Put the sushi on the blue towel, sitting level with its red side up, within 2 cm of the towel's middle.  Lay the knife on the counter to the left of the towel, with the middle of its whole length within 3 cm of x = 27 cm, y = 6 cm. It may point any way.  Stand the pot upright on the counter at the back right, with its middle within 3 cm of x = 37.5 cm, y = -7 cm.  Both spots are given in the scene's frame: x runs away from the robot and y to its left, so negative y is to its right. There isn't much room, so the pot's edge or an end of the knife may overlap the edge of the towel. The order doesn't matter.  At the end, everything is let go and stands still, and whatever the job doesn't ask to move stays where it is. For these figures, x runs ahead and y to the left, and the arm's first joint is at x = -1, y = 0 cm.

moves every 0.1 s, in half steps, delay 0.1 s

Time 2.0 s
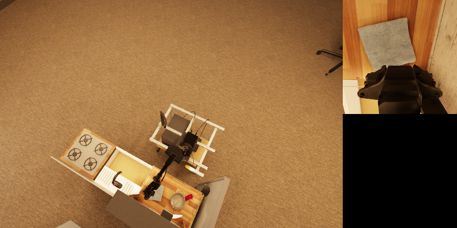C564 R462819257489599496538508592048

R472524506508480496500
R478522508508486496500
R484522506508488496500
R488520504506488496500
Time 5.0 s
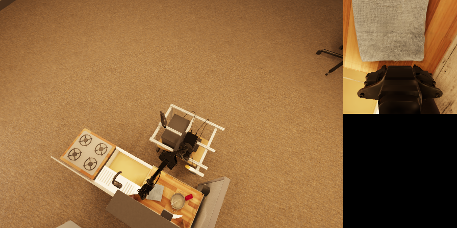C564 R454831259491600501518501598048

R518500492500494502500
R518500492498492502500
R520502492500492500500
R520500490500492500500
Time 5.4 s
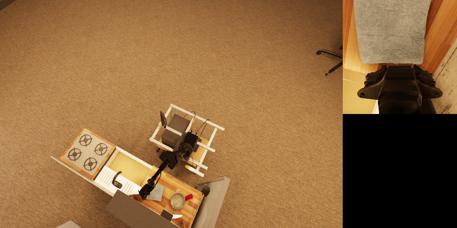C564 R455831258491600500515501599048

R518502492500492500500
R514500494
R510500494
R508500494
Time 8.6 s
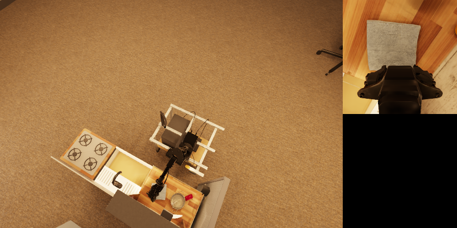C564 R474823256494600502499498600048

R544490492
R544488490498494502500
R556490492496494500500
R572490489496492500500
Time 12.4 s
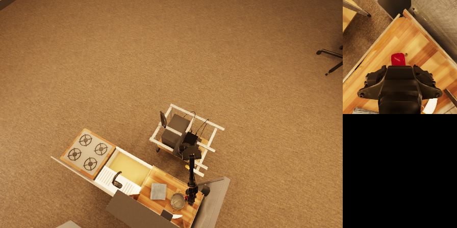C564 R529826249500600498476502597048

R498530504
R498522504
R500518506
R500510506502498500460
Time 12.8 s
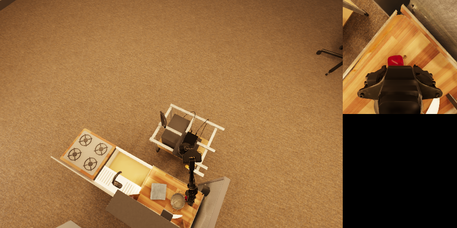C564 R529830249500600498477502597048

R498506504502498500460
R498502504500498500465
R498504506502500500474
R498504504502500500474
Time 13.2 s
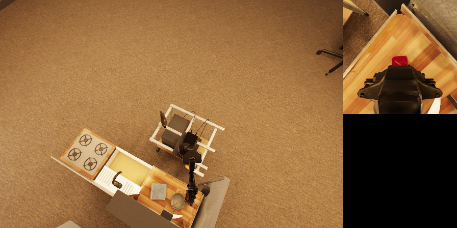C564 R529830249500600498477502597026

R500502504502498500474
R508486504
R518472504
R518458502
R518450498
R510462496
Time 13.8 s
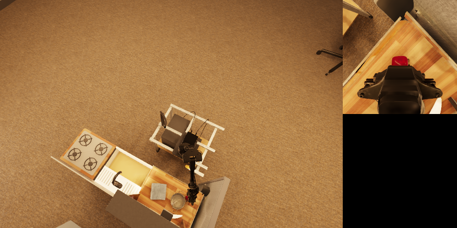C564 R531826251501600502476498597026

R506480494
R504492496
R502492496
R502492496
R504492496
R502494498
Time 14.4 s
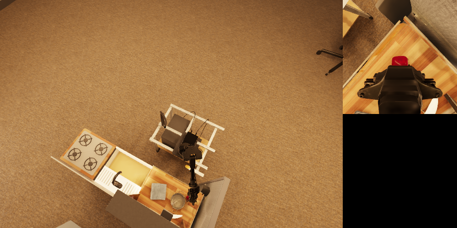C564 R532824251501600501476499597026

R502496498
hold
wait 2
R484484502500514500490
R470470504500528500490
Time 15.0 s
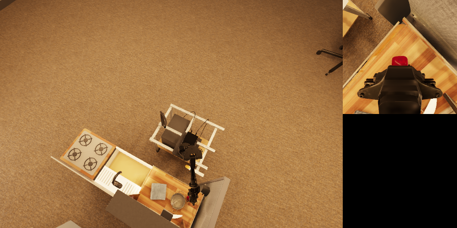C564 R532823251501600502479499598026

R448476506498536500490
R430488507498538500490
R420498511500540500490
R420502515500542500490
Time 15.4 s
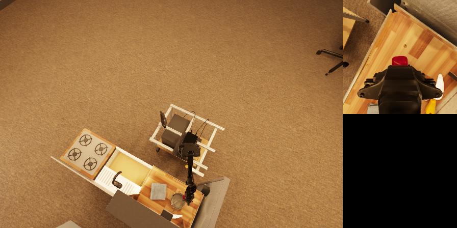C564 R521819252501600499506501600026

R422502517502542500490
R422502515502540500490
R422502515500540500490
R422504517500540500490
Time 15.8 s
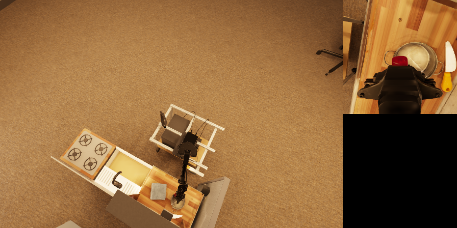C564 R509819254501600499528501596026

R422504515500542500490
R424504517502542500490
R422502513502540500490
R424504515502540500490
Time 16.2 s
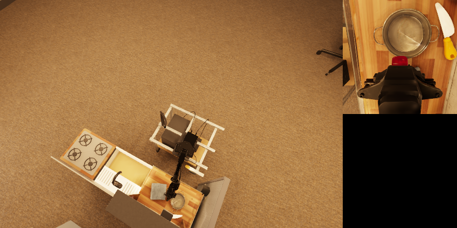C564 R494818256500600497555502583026

R424512517502540500490
R428512517502538500490
R452512514502526498490
R466522514502522498490
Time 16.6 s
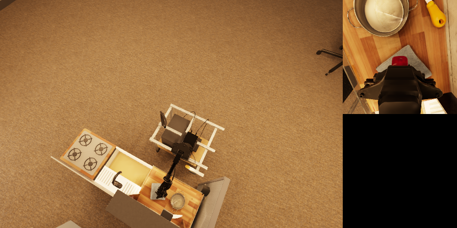C564 R484818258500600497570502571026

R472532512502522498490
R472532510502522498490
R476526508500518500490
R484524504500510500490
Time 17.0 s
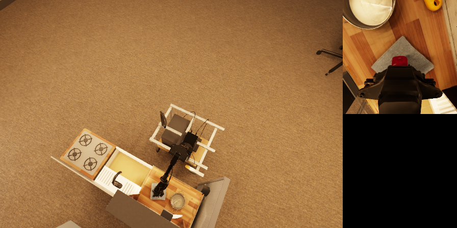C564 R480823260500600499579501562026

R492524504
R494524504
R494520504
R494522506
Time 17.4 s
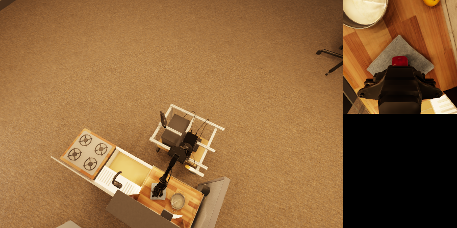C564 R479826259500600498579501561026

R494522506
R496518506
R496512506502504500522
R494508506500504500522
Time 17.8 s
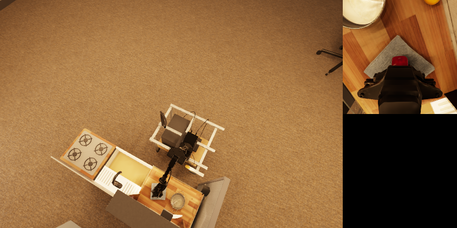C564 R479828259500600498580501560028

R496508506500502500518
R496508506
R496508506
R498504504
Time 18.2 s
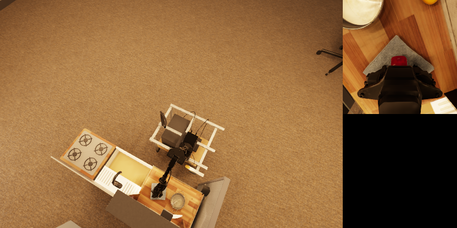C564 R478828259499600498580502560046

R498504504
hold
hold
hold
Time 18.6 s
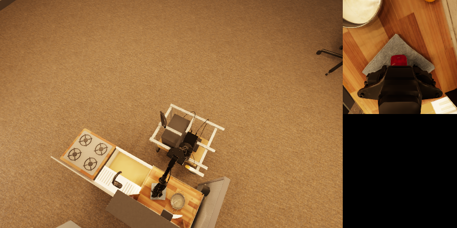C564 R478828260500600499580501559046

hold
R500472498
R500446498
R528454504500492498500
R554460504496484502500
R558474508498482502500
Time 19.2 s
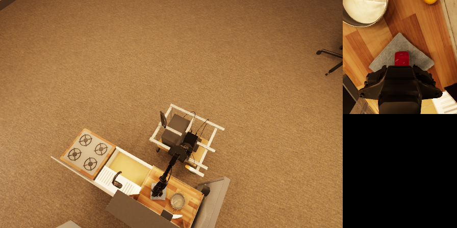C564 R483822262501600499578500562046

R568490507500480500481
R574498509500480500481
R576502511498478500488
R554522504498480502500
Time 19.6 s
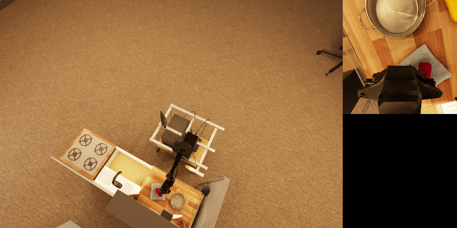C564 R495823265501600501571499571028

R532538500498484500500
R520540500500488500500
R516530504502492498500
R510526502502494498500
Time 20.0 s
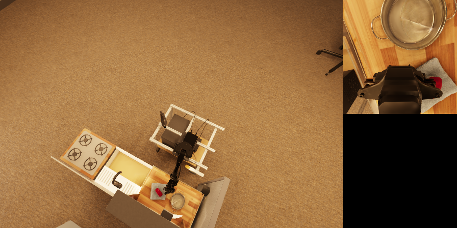C564 R498828264500600498566502575028

R506522498
R504522498
R506514498
R500506498
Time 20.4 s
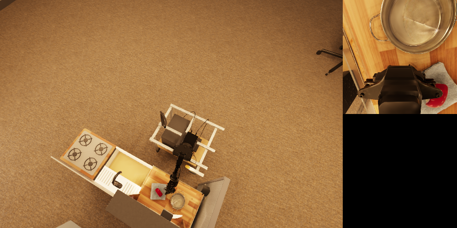C564 R498832264500600498565502576028

R494502496
R492502496
R490502498
R486502498
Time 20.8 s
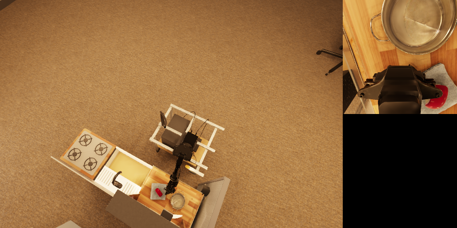C564 R498832264500600498564501577028

R488504498
R494502500
hold
hold
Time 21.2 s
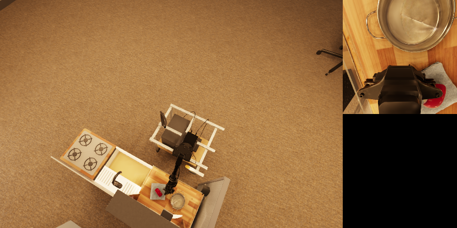C564 R497832264500600498564502577028

R498504502
R498504502
R496502500
R492502498
R492502498
R492502498
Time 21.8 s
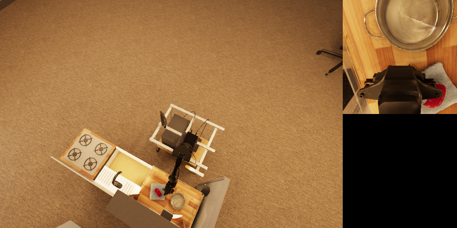C564 R496832263500600498564501577028

R494502498
hold
hold
hold
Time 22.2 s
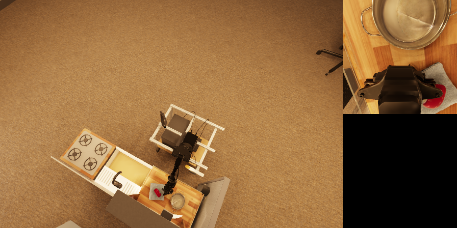C564 R495832263500600498564501577028

hold
R512498504
R524494508
R522468504500502502500
R518444506500506502500
R526434494496516506500
R530430482492526510500
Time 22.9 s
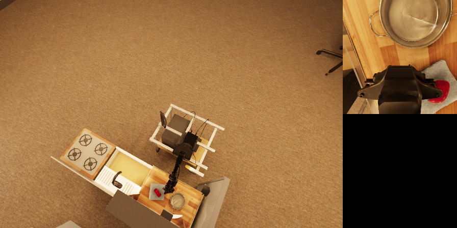C564 R498825265499600500573501568027

R550450468492526510500
R562472458492526510500
R568486455492522510500
R566490457492520510500
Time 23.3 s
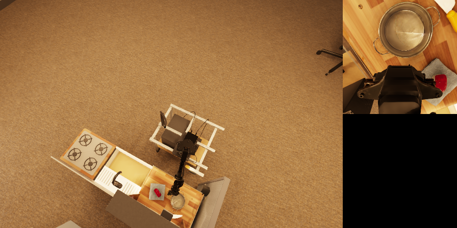C564 R507820259493600497585507552027

R548492470496510506500
R542496476496508504500
R538500480496514506500
R540500478496512504500
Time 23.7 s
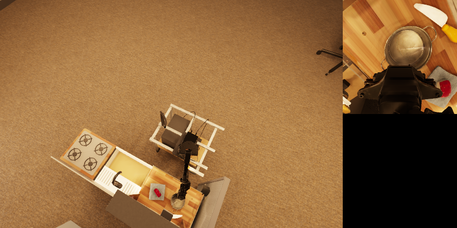C564 R514820254489599495590512541027

R536498480494508504500
R526496488496504502500
R520496490496504502500
R520498488496506502500
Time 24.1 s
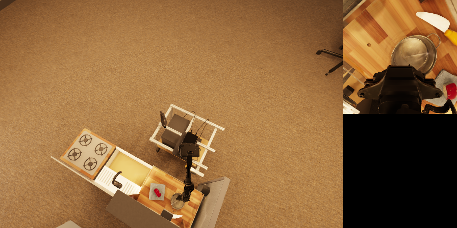C564 R518821252488599494593514535027

R522500490496504502500
R522500490496504502500
R520498488496504504500
R520498490
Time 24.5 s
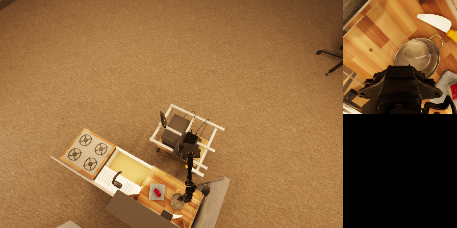C564 R520822251486599495594515531027

R516496492
R512494494
R508494496
R508492496
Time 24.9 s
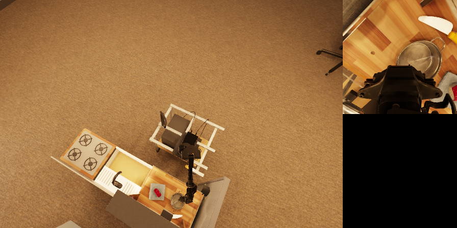C564 R521823251486599495594515531027

R508492496
R508494496
R504496498
hold
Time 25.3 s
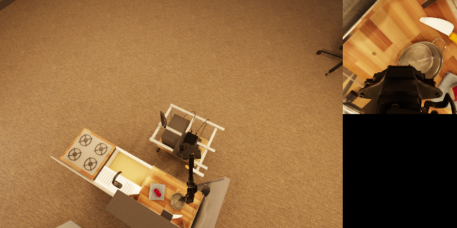C564 R522823250485599494594516531027

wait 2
R498516500500502500500
R498530498
R498534502
R498536504
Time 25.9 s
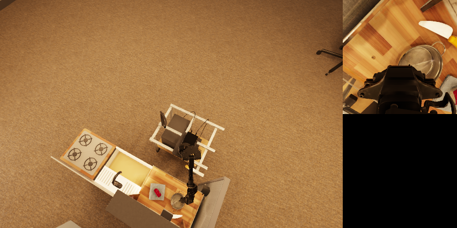C564 R522825249485599491594517530027

R498528506
R498524508
R498514506502502500472
R498510506502500500472
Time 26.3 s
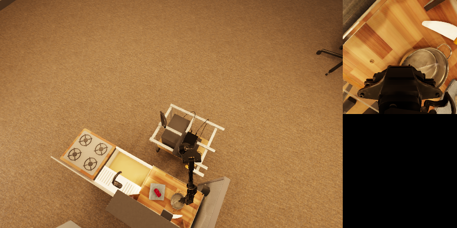C564 R522829248485599491594517530010

R498506506502500500485
R498506508
R498506508
R498506508
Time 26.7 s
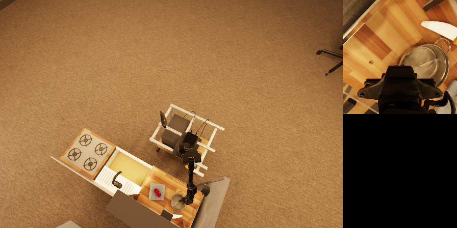C564 R522829248485598491594517530004

R498490506
R498476506
R498464504
R498458502
R500466494
R502482494
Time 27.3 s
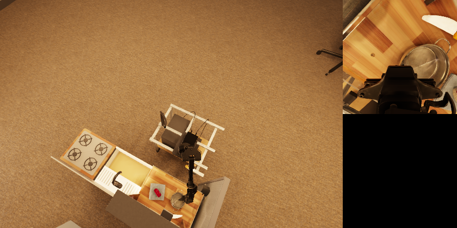C564 R522825251485599495594516531004

R502490494
R500490494
R500490494
R500490494
R500492494
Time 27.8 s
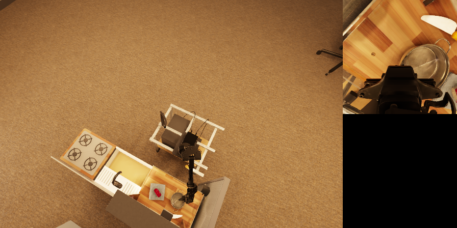C564 R522825251485599495594516530004

R500494496
hold
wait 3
R486476504500496500496
R470452504500492500496
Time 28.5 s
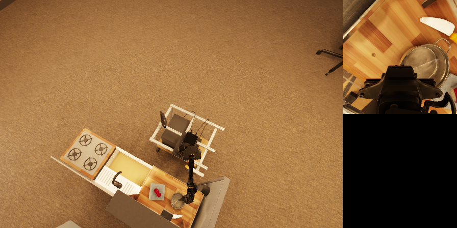C564 R522823251485599495593516533004

R448456508498480498496
R428472511498472498496
R448490512500486500496
R448500516500486500496
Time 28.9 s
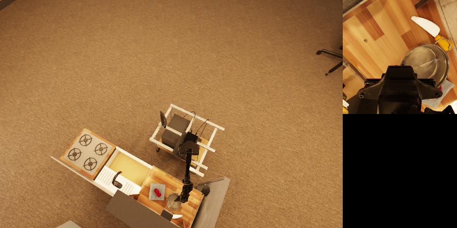C564 R511815252487599492585516550004

R436502520502472498496
R448502516500484498496
R442502516498486500496
R436504518500472500496
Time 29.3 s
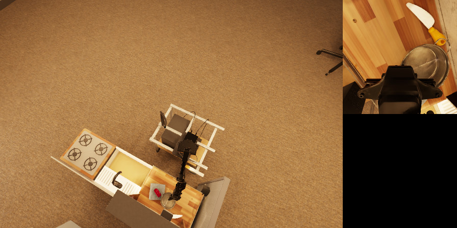C564 R503815254489599490575514564004

R450502514500486500496
R444502516498486500496
R436504516498472500496
R448504516500486500496
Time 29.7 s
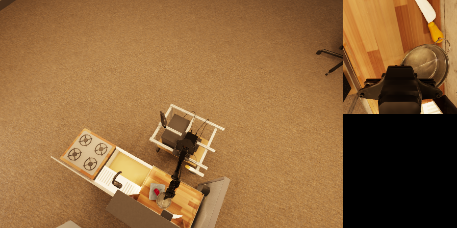C564 R492815257492599488561514578004

R444504516500486500496
R434502513498472500496
R448504512498486500496
R444506518500488500496
